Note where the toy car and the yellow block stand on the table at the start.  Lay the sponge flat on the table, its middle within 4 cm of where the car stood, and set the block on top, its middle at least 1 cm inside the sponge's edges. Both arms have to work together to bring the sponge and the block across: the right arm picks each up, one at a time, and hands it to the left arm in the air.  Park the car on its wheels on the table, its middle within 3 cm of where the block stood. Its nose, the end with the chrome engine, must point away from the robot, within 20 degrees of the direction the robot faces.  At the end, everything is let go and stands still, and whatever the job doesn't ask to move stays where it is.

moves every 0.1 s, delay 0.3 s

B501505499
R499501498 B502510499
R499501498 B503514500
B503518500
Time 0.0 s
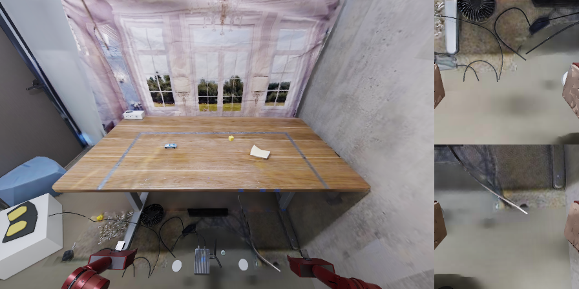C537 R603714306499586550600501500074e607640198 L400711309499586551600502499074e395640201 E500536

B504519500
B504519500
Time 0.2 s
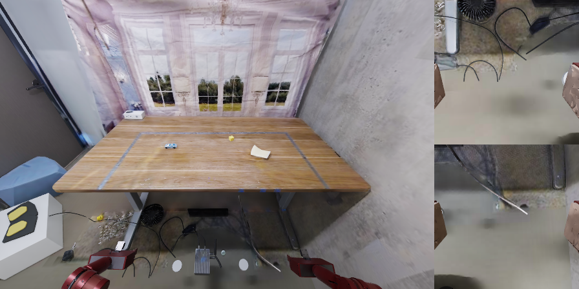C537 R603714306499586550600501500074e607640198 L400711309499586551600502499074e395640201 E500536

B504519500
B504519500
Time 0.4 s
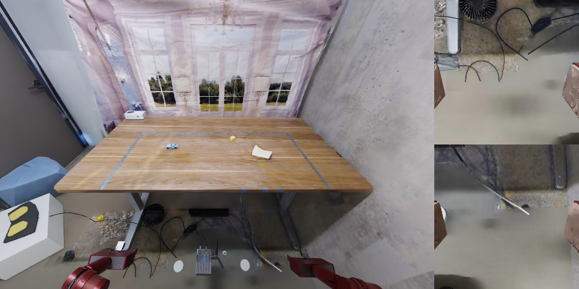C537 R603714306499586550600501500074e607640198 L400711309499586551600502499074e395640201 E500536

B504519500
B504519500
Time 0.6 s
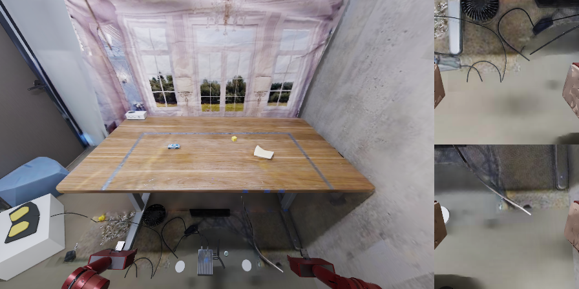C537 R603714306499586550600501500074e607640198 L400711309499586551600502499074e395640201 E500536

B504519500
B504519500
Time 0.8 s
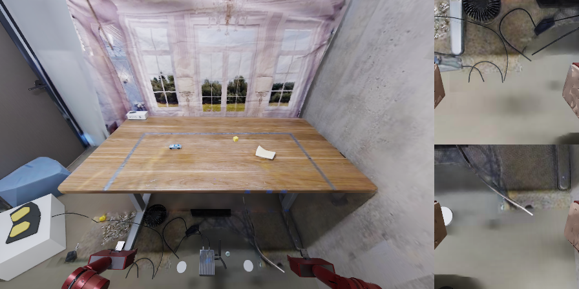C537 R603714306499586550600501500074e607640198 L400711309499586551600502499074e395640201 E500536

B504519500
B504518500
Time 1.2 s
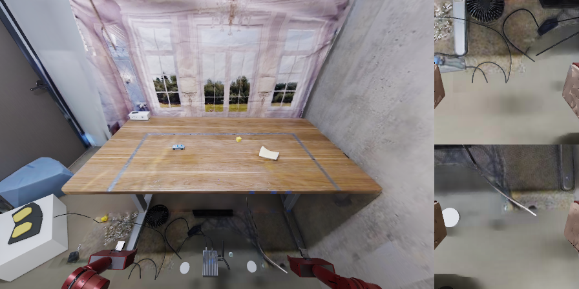C537 R603714306499586550600501500074e607640198 L400711309499586551600502499074e395640201 E500536

B503519500
B503519500
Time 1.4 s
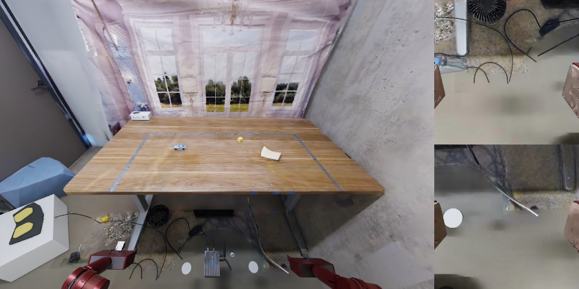C537 R603714306499586550600501500074e607640198 L400711309499586551600502499074e395640201 E500536

B504519500
B504519500
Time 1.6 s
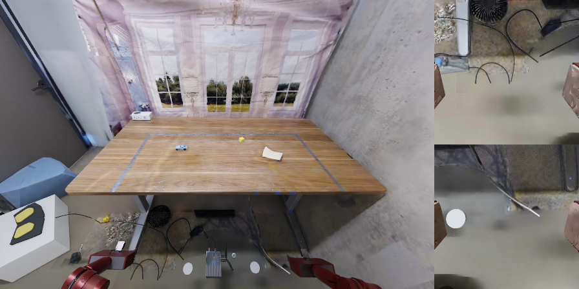C537 R603714306499586550600501500074e607640198 L400711309499586551600502499074e395640201 E500536

B504519500
B504519500
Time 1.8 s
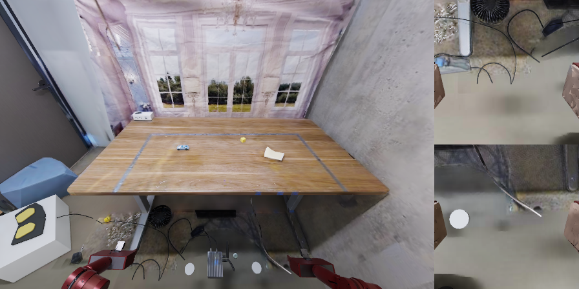C537 R603714306499586550600501500074e607640198 L400711309499586551600502499074e395640201 E500536

B504519500
B504519500
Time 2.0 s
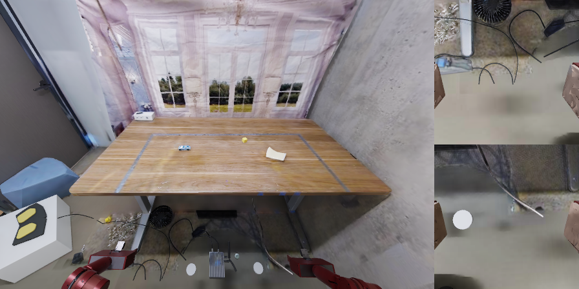C537 R603714306499586550600501500074e607640198 L400711309499586551600502499074e395640201 E500536

B504519500
B504519500
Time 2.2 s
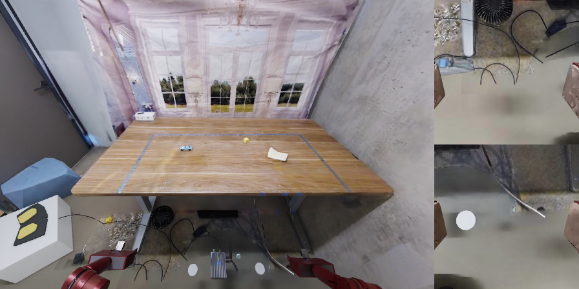C537 R603714306499586550600501500074e607640198 L400711309499586551600502499074e395640201 E500536

B503514500
B502509500
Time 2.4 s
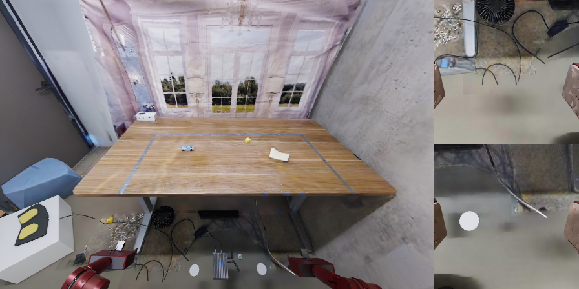C537 R603714306499586550600501500074e607640198 L400711309499586551600502499074e395640201 E500536

hold
hold
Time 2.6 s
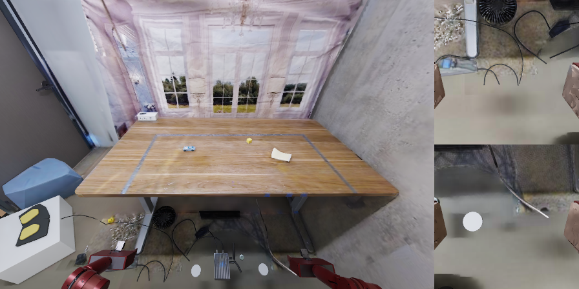C537 R603714306499586550600501500074e607640198 L400711309499586551600502499074e395640201 E500536

hold
hold
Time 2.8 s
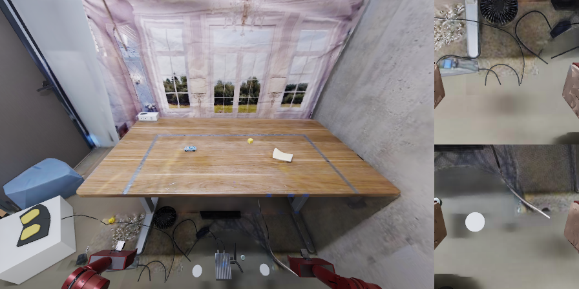C537 R603714306499586550600501500074e607640198 L400711309499586551600502499074e395640201 E500536

R504487494502497501500 L504485501500507500478
R508474488504495501500 L507470501501515499478
R514460480505492502500 L512454501501522498493
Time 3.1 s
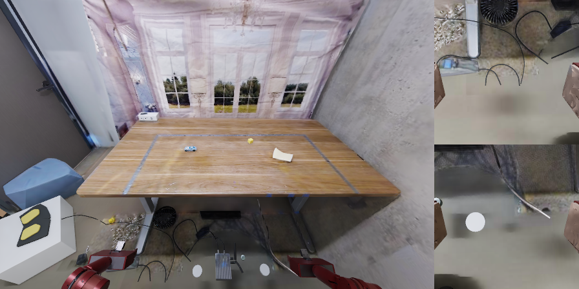C537 R603714306499586550600501500074e607640198 L400711309499586551600502499074e394640200 E500536

R516450475507490502500 L515442502500528499500
R517447473508490502500 L514437502501529499500
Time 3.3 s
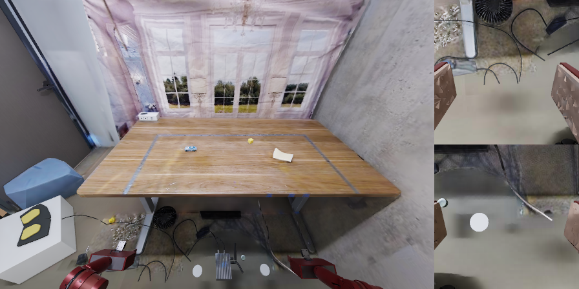C537 R603710304496585552600503503074e609639195 L402707309503586551600501491057e391639201 E500536

R519446474507489502500 L514438503501529498500
R519446473507489502500 L515436503501530498500
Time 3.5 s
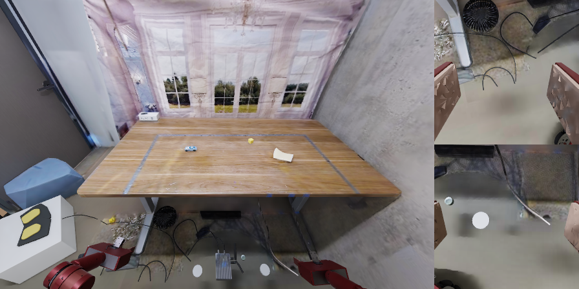C537 R606700300491582556599504510074e617636187 L405696309514586550596500473054e383637202 E500536

R518447473507489502500 L515437503501529498500
R517446472507489502500 L515436504501530498500
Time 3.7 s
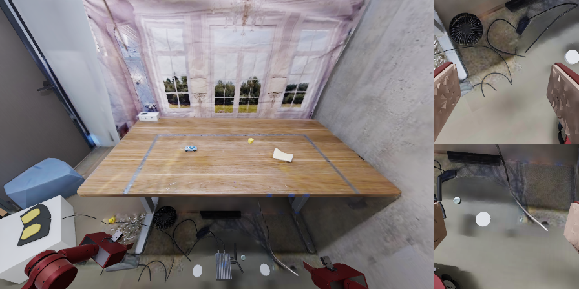C537 R609688294485579560598505518074e626630179 L408683310526585546588499452053e373634208 E500536

R518446472507489502500 L515435504502530499500
R518448472507489503500 L515435504502529499500
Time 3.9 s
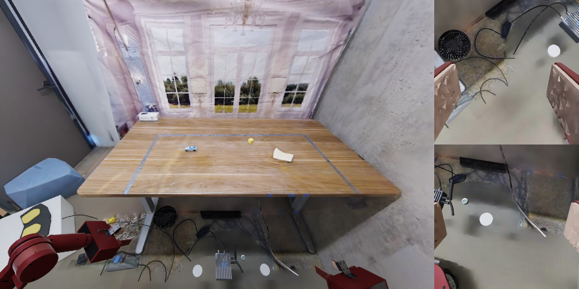C537 R613676288479575562596505527074e637622172 L412669310537584539574498433053e365630217 E500536

R517446472507489503500 L515434504501530498500
R515450479503490501500 L519442507501527498500
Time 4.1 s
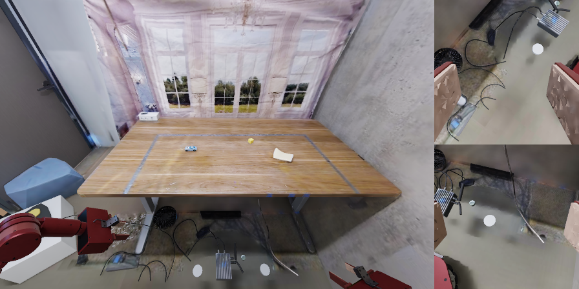C537 R616665283472571565594505535074e646610164 L415655311547583530557498418053e360624228 E500536

R512454482498491501500 L523447511502524498500
R505462502486490496500 L532465518501517499500
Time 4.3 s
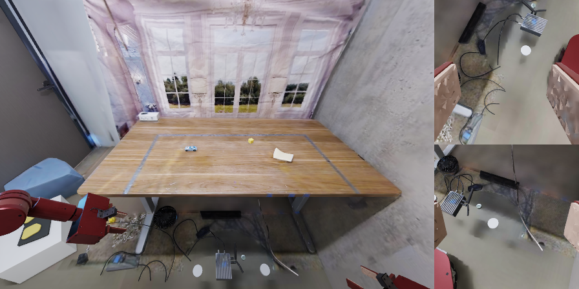C537 R620653277465566566590504544074e652597158 L419641311553582519536499407053e359618240 E500536

R500469522476490491500 L539479525501510500500
R496471529474488487500 L545491532501505500500
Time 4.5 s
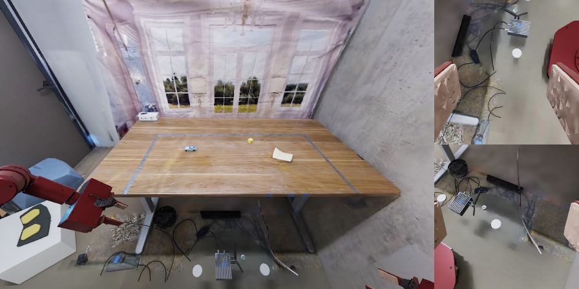C537 R623642273460565564587505550074e657587156 L422630313557582510518499402053e360612252 E500536

R495470530473487487500 L550501537
R491479538485486492500 L551504537
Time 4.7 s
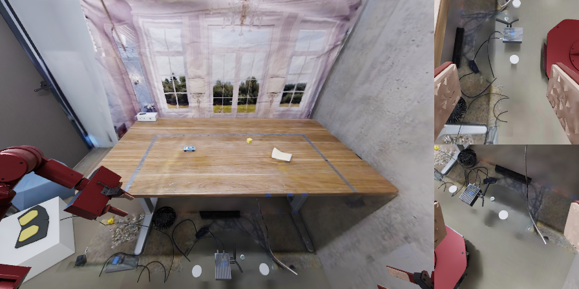C537 R624634274458575551584510554074e668574168 L430623317558581504507500400053e365606262 E500536

R484487547495485497500 L553504538
R481496553504484501500 L543503530
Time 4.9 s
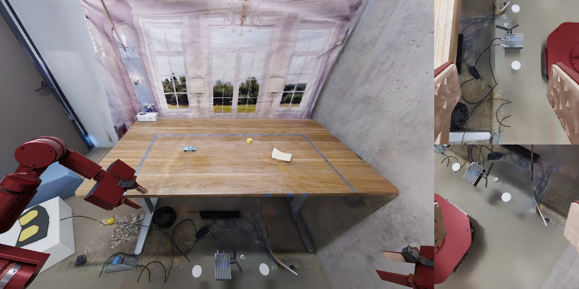C537 R624627281462587532580514559074e679556192 L440623324558582502504500400053e373603269 E500536

R478500558511483503500 L533502523
R478501559512484504500 L518500511
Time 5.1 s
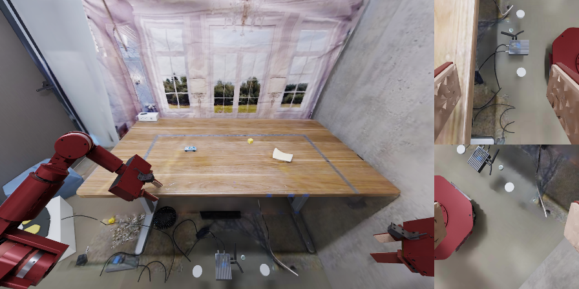C537 R621623290463591520574515566074e680541213 L451624332558581502504500400053e382600275 E500536

R478502558512483505500 L505499503
R483501547510487504500
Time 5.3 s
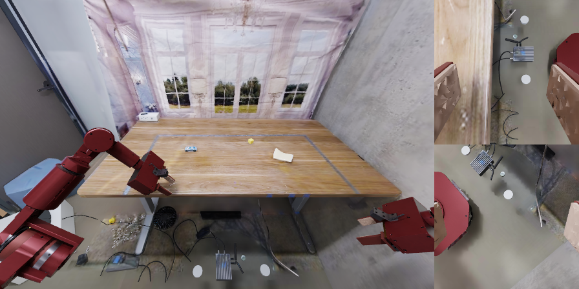C537 R617622302460589520564512576074e677537226 L460625338558581502503500400053e390597279 E500536

R486503535506490503500
R492501517503495502500
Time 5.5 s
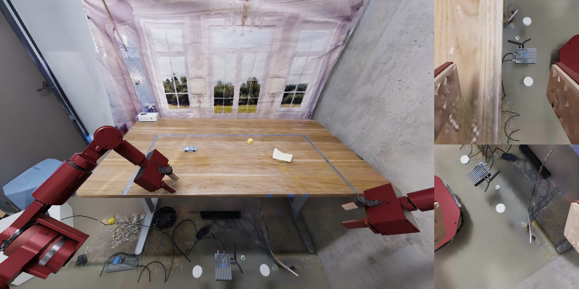C537 R613623314454586523553506584074e674538235 L462625341558581502504500400053e392596281 E500536

R498501504
hold
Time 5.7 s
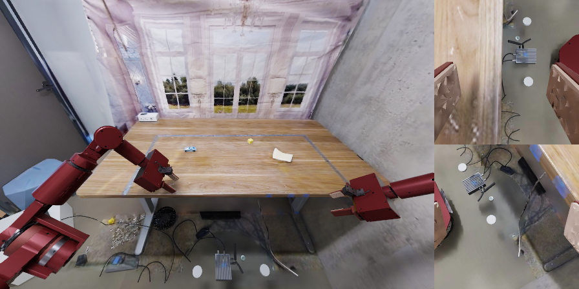C537 R610623324450583524545501589074e672541243 L462625341558581502504500400053e392596281 E500536

hold
hold
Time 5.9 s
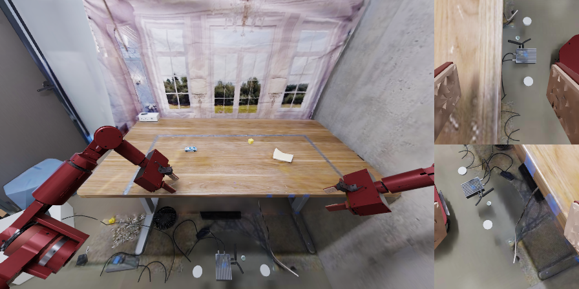C537 R608623327448582524542500591074e670542246 L462625341558581502504500400053e392596281 E500536

B505501499
B510502499
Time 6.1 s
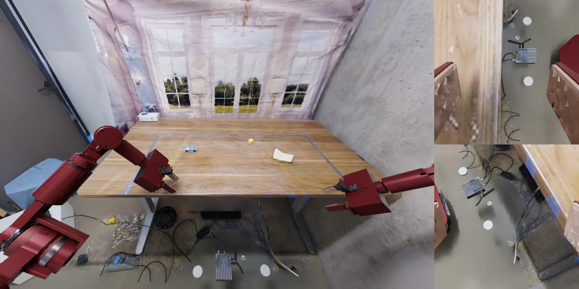C537 R608623327448582524542500591074e670542246 L462625341558581502504500400053e392596281 E500536

B515504498
B518505498
B518505498
B518505498
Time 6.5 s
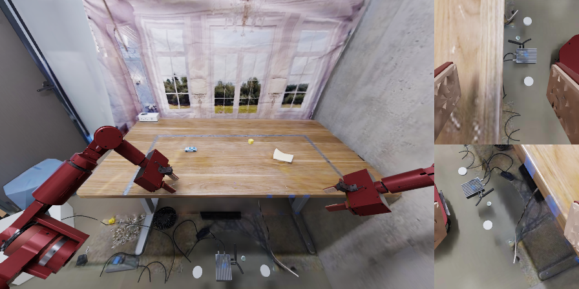C537 R608623327448582524542500591074e670542246 L462625341558581502504500400053e392596281 E500536

B518505498
B518505498
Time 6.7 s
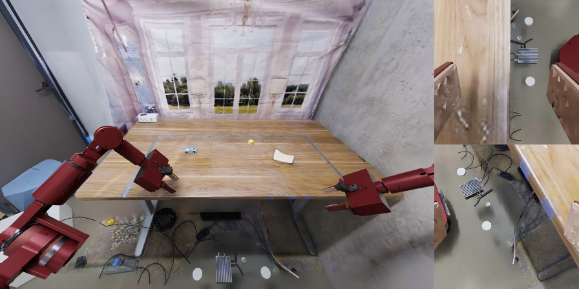C537 R608623327448582524542500591074e670542246 L462625341558581502504500400053e392596281 E500536

B519506498
B519506498
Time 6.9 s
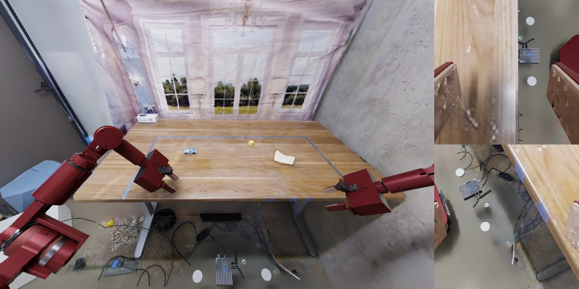C537 R608623327448582524542500591074e670542246 L462625341558581502504500400053e392596281 E500536

B519506498
B518505498
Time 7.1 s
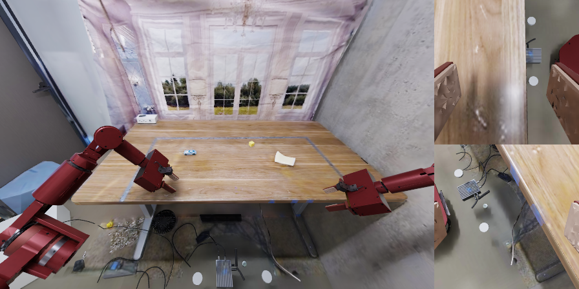C537 R608623327448582524542500591074e670542246 L462625341558581502504500400053e392596281 E500536

B518505498
B518505498
